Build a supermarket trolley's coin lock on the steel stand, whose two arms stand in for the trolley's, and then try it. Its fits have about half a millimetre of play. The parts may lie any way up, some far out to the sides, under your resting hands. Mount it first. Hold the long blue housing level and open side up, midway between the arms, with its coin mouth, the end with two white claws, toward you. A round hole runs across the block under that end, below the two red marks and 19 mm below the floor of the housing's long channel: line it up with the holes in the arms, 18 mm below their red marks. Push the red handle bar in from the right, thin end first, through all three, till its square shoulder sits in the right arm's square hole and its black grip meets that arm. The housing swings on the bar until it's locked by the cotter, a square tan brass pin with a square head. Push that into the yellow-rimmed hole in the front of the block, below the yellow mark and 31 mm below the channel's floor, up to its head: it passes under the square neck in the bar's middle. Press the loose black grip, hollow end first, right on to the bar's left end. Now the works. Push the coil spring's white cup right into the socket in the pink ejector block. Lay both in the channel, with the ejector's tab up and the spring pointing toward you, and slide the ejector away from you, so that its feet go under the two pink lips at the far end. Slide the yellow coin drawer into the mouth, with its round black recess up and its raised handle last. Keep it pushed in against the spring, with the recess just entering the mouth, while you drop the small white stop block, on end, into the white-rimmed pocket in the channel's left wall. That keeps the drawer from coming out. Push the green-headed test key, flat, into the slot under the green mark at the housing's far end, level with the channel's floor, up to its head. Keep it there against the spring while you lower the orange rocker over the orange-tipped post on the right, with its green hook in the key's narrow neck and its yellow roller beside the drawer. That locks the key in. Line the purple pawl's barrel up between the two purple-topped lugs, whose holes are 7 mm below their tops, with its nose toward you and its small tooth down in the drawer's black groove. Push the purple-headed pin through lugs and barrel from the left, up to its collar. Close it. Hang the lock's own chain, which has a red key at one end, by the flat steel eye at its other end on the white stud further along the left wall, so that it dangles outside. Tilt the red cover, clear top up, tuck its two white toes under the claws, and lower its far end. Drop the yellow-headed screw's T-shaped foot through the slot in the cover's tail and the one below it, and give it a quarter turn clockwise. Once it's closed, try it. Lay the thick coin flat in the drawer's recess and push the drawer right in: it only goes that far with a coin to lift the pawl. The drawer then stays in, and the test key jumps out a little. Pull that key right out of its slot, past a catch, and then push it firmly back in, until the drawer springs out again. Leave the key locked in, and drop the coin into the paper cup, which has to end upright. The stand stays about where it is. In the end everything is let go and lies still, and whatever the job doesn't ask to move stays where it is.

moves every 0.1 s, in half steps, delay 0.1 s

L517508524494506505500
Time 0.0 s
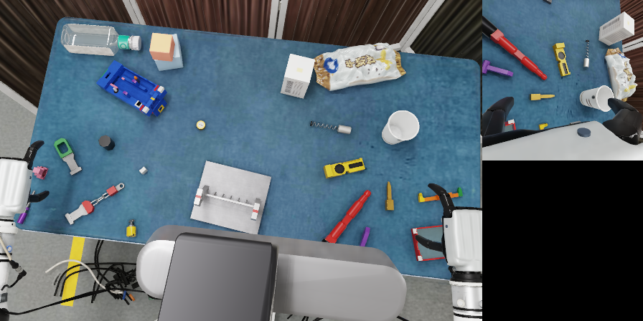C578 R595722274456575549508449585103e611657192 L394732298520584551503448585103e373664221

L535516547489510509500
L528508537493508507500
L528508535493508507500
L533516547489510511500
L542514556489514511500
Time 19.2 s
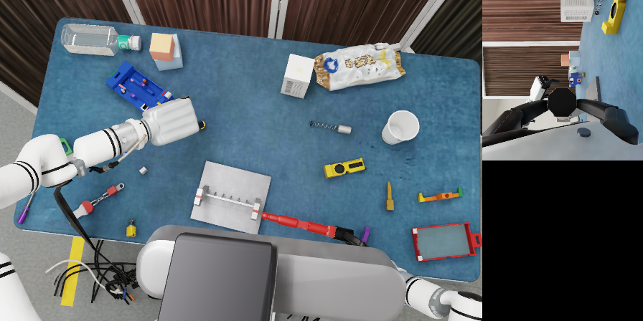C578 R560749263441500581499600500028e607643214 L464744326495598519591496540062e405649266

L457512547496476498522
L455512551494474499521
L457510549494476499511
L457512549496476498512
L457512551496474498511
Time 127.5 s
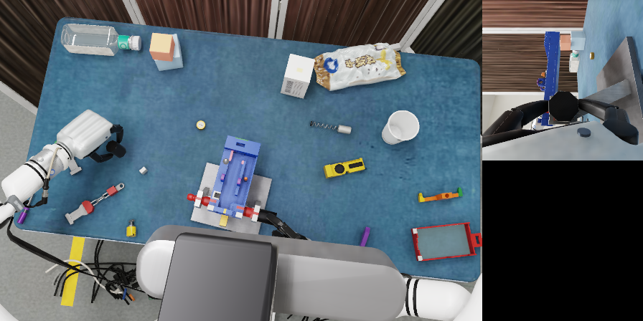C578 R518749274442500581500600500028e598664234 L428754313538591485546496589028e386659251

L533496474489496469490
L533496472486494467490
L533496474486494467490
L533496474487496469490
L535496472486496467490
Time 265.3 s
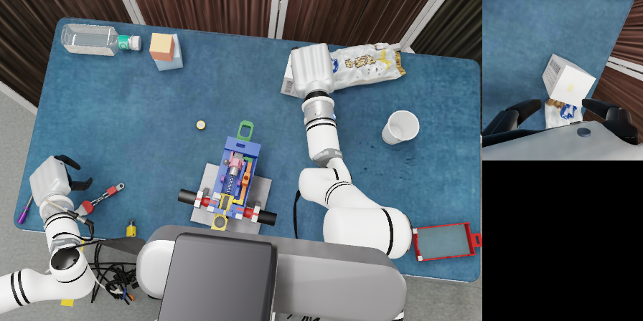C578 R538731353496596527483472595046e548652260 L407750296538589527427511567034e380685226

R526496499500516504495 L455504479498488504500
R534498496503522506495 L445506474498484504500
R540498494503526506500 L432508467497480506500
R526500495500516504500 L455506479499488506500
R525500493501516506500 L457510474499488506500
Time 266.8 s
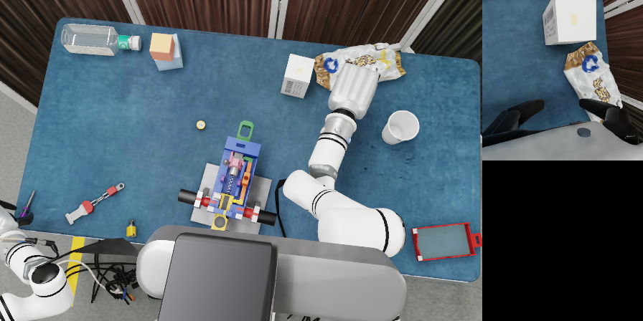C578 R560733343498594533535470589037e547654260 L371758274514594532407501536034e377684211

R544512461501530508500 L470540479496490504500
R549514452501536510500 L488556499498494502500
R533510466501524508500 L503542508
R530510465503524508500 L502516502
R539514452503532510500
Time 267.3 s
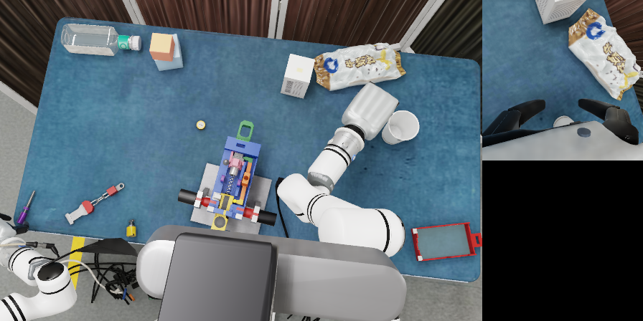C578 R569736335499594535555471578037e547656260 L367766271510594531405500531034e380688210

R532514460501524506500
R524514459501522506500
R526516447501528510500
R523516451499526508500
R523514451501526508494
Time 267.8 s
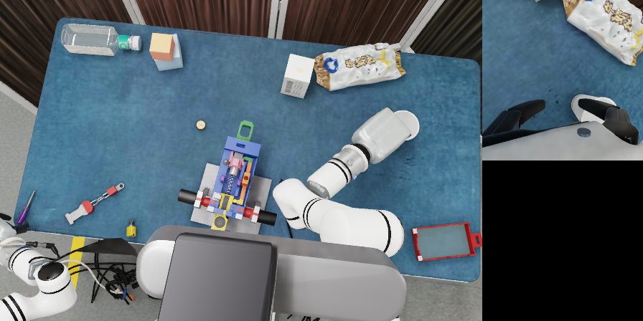C578 R576739323501593536574474563037e548658260 L367766272510594531405500531034e380688210

R526518443503530510494
R523518449501524506500
R517516448501524506500
R515518438501530510500
R514518444499526508500
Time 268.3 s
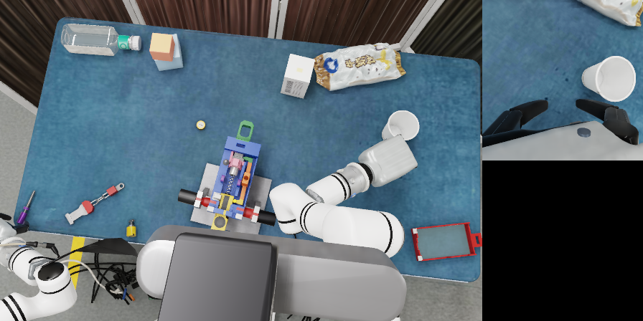C578 R581743309504592538587478544031e549661260 L367767272510594531405500531033e380688210

R508518447501524508500
R505520437501528508500
R503522437499526508500
R502520439501524508500
R503522433501528508500
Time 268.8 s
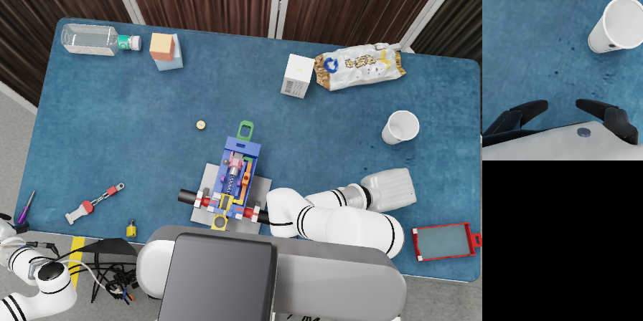C578 R583747293507592539597484521031e550664259 L367767272510594531405500531033e380688210

R504520439499526508500
R498520440501526508500
R491522435501528510500
R489522437499526510500
R487520439501526508500
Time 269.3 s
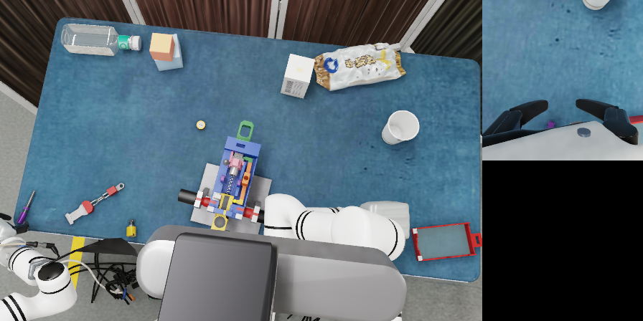C578 R582752277509592538600491497031e552667259 L367767272510594531405500531033e380688210

R483522435501528508500
R481522438499524508500
R484522441501524508500
R484522445501524508500
R485520453499520508500
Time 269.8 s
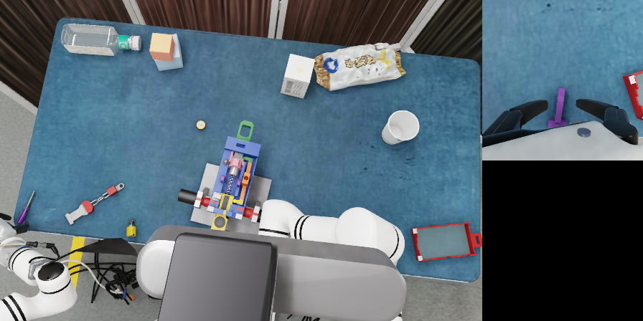C578 R578757262512592538597497476031e554671258 L367767272510594531405500531033e380688210

R488516463499516506500
R494522481498510504500
R499526494500506502500
R500524502
R500520500
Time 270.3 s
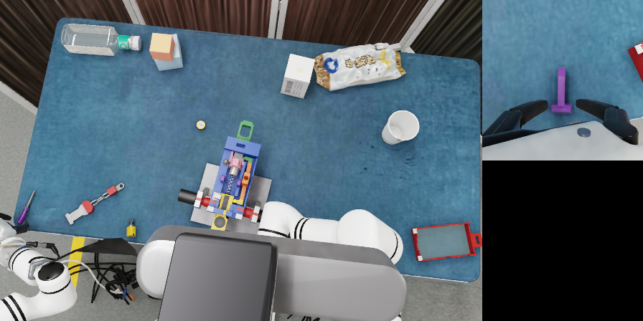C578 R576762258513592537595499469031e554675257 L367767272510594531405500531033e380688210

R500518500500504502500
R502518500
R502518502
R500516500
R500510500
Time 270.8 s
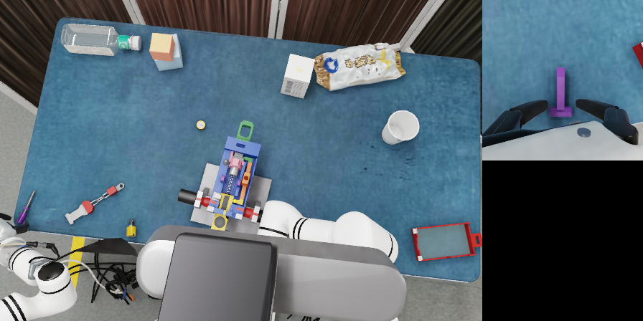C578 R577765258513592537595499468031e553677256 L367767272510594531405500531033e380688210

R500504500
hold
hold
hold
hold
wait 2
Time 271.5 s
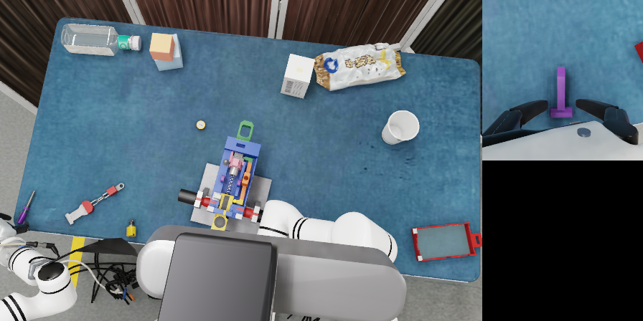C578 R577766258513592537595500468031e553678256 L367767272510594531405500531033e380689210

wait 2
R503518506498502502500 L502518504
R505534513 L505534510
R503534514 L507536511
R503528510 L505528510
R502516504500502500471 L502514504500502500467
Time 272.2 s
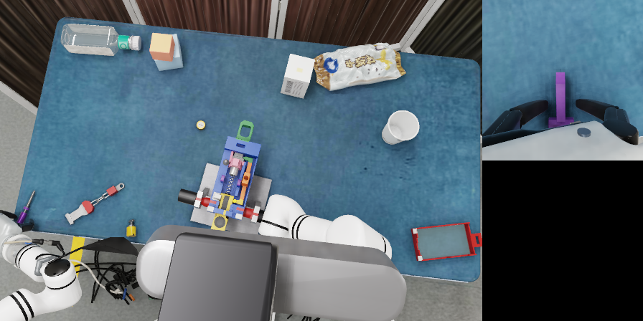C578 R577772261512593536594500467031e552681255 L367773273510594532405500531033e382692212

R500506500500502500471 L502504502500502500467
L500500500498500500491
R498500498500500500495 L500500500498500500491
R498500498500500500495 L500502500500500500491
R498480498 L500482498
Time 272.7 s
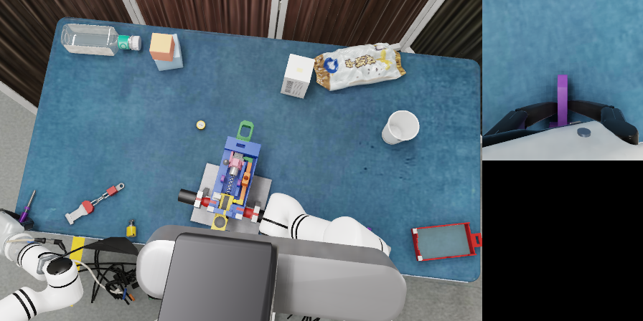C578 R578772261513592536594500466008e552681255 L367773274510594531405500532013e382691212

R498460498 L500462498
R500440502 L494438499
R498430502 L494428499
R498454502 L494454501
R498486502 L496484500
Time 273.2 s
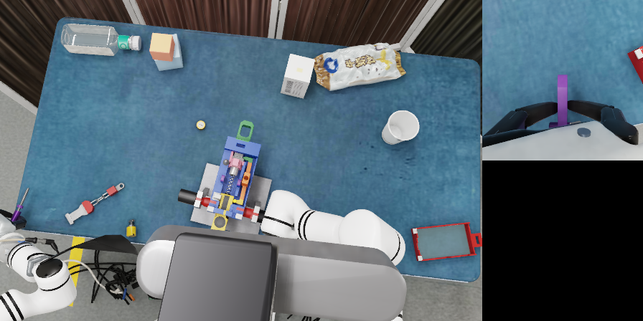C578 R578761261513592536594500466008e555674257 L368762274510594531405500532013e379687212

hold
hold
hold
R501494490500510502495 L524492516494508497491
R504488477502522502495 L548484531489518495491
R506490481500518500495 L537486528495514494491
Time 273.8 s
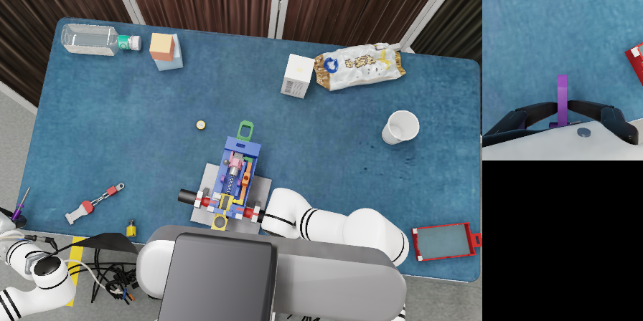C578 R578759260514592536592501461008e557672257 L371760275513595527407502536013e378685214

R506492481500518500495 L535488524493514495491
R507488475500524502495 L547486529487520495491
R507488473500526502495 L557480540491522493491
R507488475500526500495 L556482536491522493491
R505486473500528502495e514484500 L558482536489522491491
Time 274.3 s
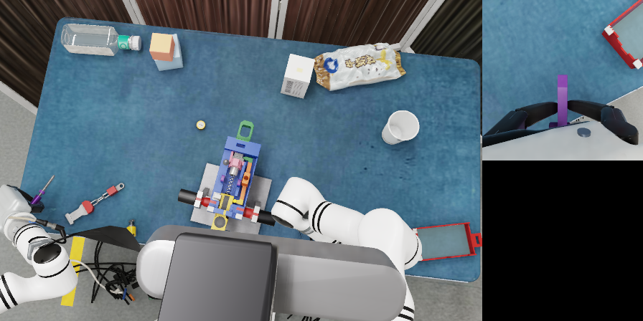C578 R579757253520593532582502442008e562671257 L384756284522597514415511552013e377680223

R505486475500526502495e514480500 L554482534489520491491
R498488478500526500495 L554482534489522493491
R491488475500528500495 L560482534487524493491
R491488477500526502495 L556482530491520493491
R489488477500526502495 L553482528491520493491
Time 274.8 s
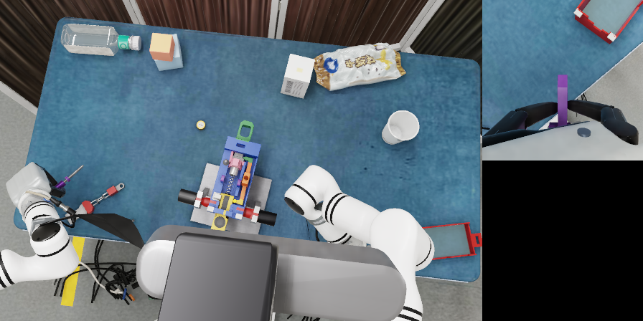C578 R578753247526593527565504424008e565668256 L399752292529596499428523566013e378674233

R487486475500530502495 L557482528487524491491
R488488479500526502495 L551482527489520491491
R486488479500526500495e508484499 L551482525489520493491
R480488478500530502495e508484499 L559482522487524493491
R484490486502524502495 L553482523491520491491
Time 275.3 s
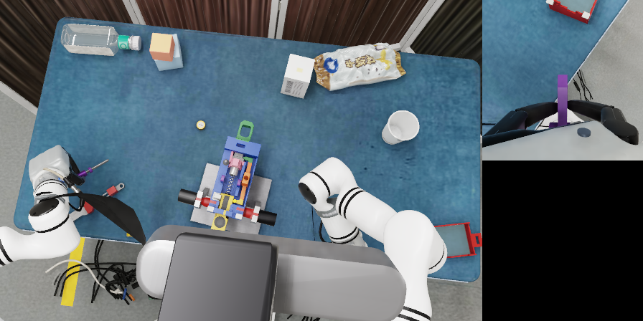C578 R574750241530593520544505410008e569666255 L413748297533592480445535576013e381668242

R478490486500524502495 L552482519491520491491
R466490484500530502495 L560480516487524491491
R472490487500524502495 L552482517491518493491
R473490489500524502495 L550482515489518493491
R464488486500530502495 L559482510485524492491
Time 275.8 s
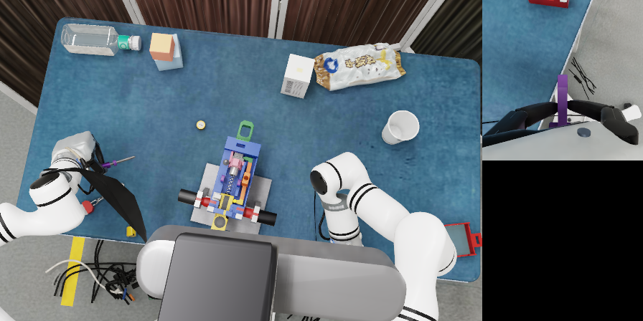C578 R567748238533593514523506403008e572664254 L426744301532588464463547580013e385663249

R471492489500524502495 L554482512491518491491
R467492493500524502495 L551482507491518491491e521480524
R457488495500532502495e508488497 L559480504487524491491
R465492496500524504495e506488499 L551484505491518493491
R468492499500524502495 L551484503489518493491
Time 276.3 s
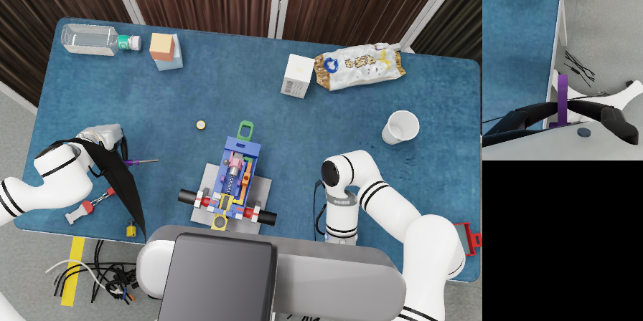C578 R558746236533594506499506400008e574663253 L440740302530581450482556581013e391659256

R454490501500530500495 L560482498485526492491
R462492502502522502495 L555484502489516491491
R462492504502524504495 L552486498489516491491
R452490503500532502495 L560482494485526492491
R462492502500524502495 L554484496489518491491
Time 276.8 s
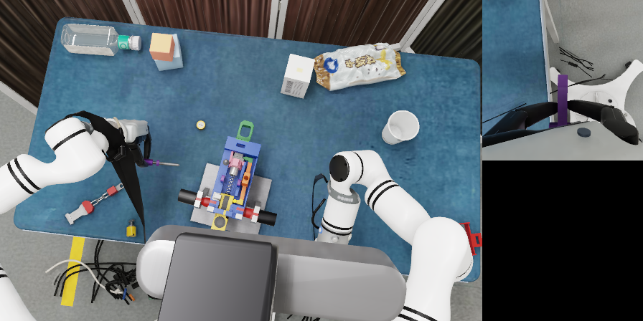C578 R547743236534594498474507404008e577662252 L453736301521573435503566575013e399658262

R459492508500524504495 L552490494489514493491
R445488514500534504495 L555492492485522494491
R434488521500538504495 L555508492489516493491
R434488521500538504495 L541528492495504494491
R434488525502538504495 L517524494
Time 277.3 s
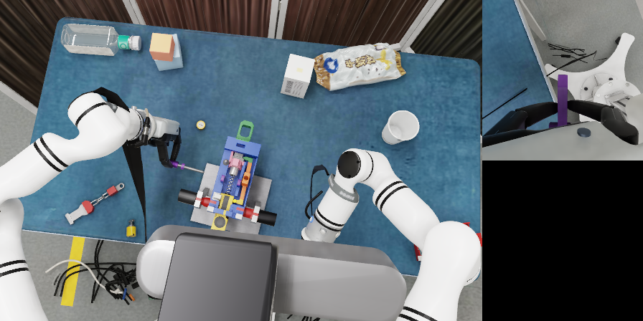C578 R535741239530595490450506413008e579661251 L465736300516566427516571568013e407660267

R437486527502538504495 L506508499
R437486533500538504495 L498502502
R440486539500538504495
R442488540502540502495
R442488540502538502495
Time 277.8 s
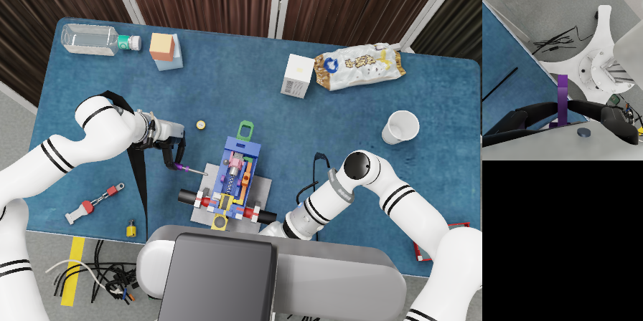C578 R517737249522596480421506439008e583660249 L466738300517566427516572568013e408662268

R464492524502522504495
R469490527500522504495e513510491
R462488538500532502495e515512488
R451486551502538504495
R457486553502538504495
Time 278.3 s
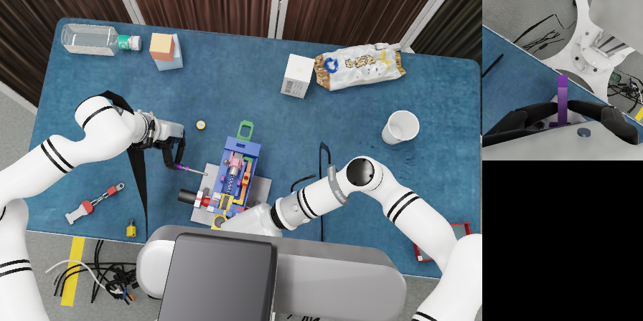C578 R506734258514596476407504463008e585660247 L466738300517566427516572568013e408662268

R462486554502540504495
R462486554500540504495
R468486556500538504495
R476486557502538502495
R484486556502538502495
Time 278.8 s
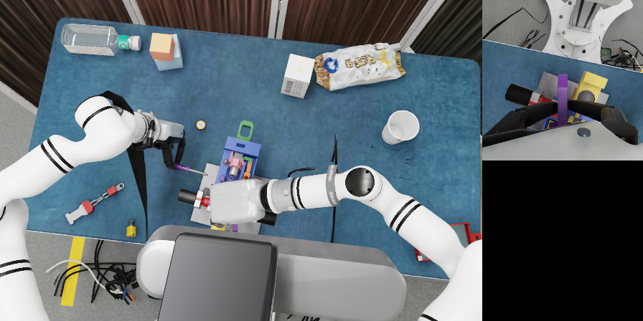C578 R497731273503596474400502498008e588659245 L466738300517566427516572568013e408662268

R487488550502534502495e509502491
R493492533500522502495e507506493
R491494529502516502495
R491496525500518502495
R493496525500518502495
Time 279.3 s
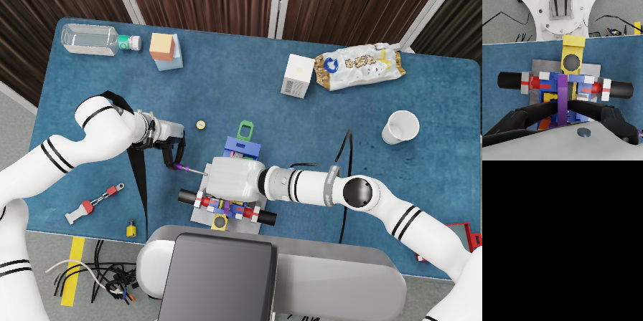C578 R495729282496597474402501519008e589658244 L466738300517566427516572568013e408662268

R496498515500510500495
R497506506
R498512500500502500495
R498516500
R500516500
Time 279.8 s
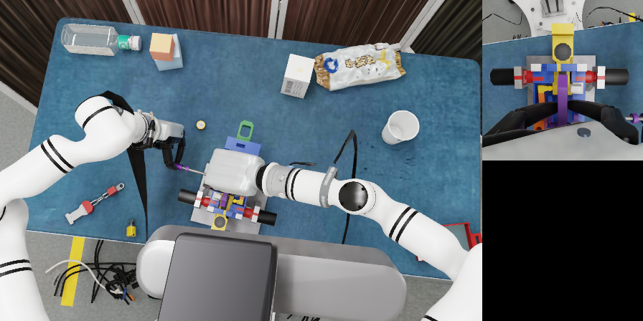C578 R494730285494597475403500526008e588658245 L466738300517566427516572568013e408662268

R500516502500502500495
R500514502
R500508500
hold
hold
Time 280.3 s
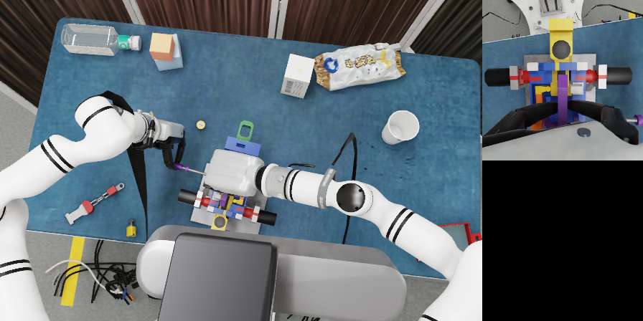C578 R494733286494597475404500527008e589662244 L466738300517566427516572568013e408662268

hold
R500502498501502506506
R500504498503502512500
R500502498503502514500
R498500498503500514500
R498500500504500516500
R498502498504502516500
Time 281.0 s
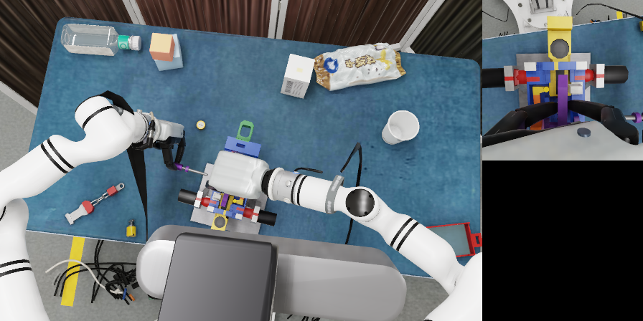C578 R494734286483596480404489527008e592671239 L466738300517566427516572568013e408662268

R498502498503502514500
R498500498503500514500
R498500498503500514500
R498500498503502512500
R498502498501502508500
